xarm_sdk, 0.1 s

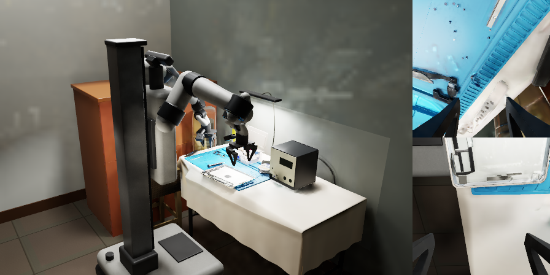R 309 -182 145, 1 -1 -100, 100 0 1, 89. L 444 276 49, 11 4 -99, -52 85 -3, 45. Camera -731 -1366 832, 54 77 -34, 81 -58 0
right.set_servo_cartesian([309.4, -181.5, 145.2, 179.5, 0.7, 89.8])
right.set_gripper_position(843)
left.set_servo_cartesian([444.4, 276.2, 48.5, -178.4, 6.6, -148.6])
left.set_gripper_position(428)

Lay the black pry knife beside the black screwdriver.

right.set_gripper_position(841)
left.set_servo_cartesian([413.2, 295.7, 50.5, -179.1, 5.2, -150.2])
left.set_gripper_position(436)
